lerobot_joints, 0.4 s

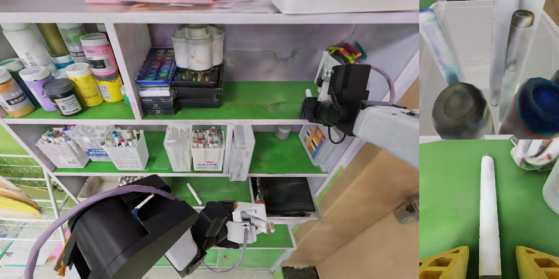R joints -6 107 88 -12 8 4, 550 -315 274, 83 -21 -52, -24 -97 0, 38. L joints -43 130 43 54 6 53, 332 -81 -2, 55 -63 -54, -76 -12 -64, 76. Camera 61 3 605, 73 1 -68, 1 -100 0
{"right_j1.pos": -5.7, "right_j2.pos": 107.4, "right_j3.pos": 88.3, "right_j4.pos": -12.3, "right_j5.pos": 7.6, "right_j6.pos": 4.2, "right_grip.pos": 40, "left_j1.pos": -42.5, "left_j2.pos": 130.1, "left_j3.pos": 42.7, "left_j4.pos": 54.1, "left_j5.pos": 5.6, "left_j6.pos": 52.6, "left_grip.pos": 81}

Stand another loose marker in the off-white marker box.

{"right_j1.pos": -5.8, "right_j2.pos": 108.3, "right_j3.pos": 88.3, "right_j4.pos": -11.2, "right_j5.pos": 6.6, "right_j6.pos": 3.7, "right_grip.pos": 40, "left_j1.pos": -42.5, "left_j2.pos": 130.1, "left_j3.pos": 42.7, "left_j4.pos": 54.1, "left_j5.pos": 5.6, "left_j6.pos": 52.6, "left_grip.pos": 36}
